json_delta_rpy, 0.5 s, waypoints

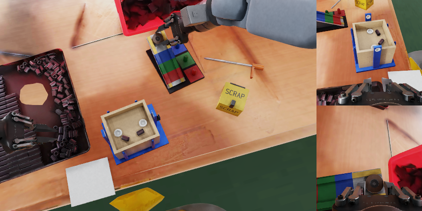R 702 -59 103, 37 50 -78, 90 3 44, 35. L 446 293 171, -3 -64 -77, -100 4 1, 21. Camera 210 80 837, 34 -9 -94, -27 -96 0

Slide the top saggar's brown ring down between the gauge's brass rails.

{"right": {"position": {"x": 2.7, "y": -0.2, "z": -3.4}, "rotation": {"roll": -0.1, "pitch": -0.1, "yaw": -0.4}, "grip": 0.47}, "left": {"position": {"x": 0.1, "y": 0.1, "z": 0.1}, "rotation": {"roll": 0.0, "pitch": 0.0, "yaw": 0.1}, "grip": 0.21}}
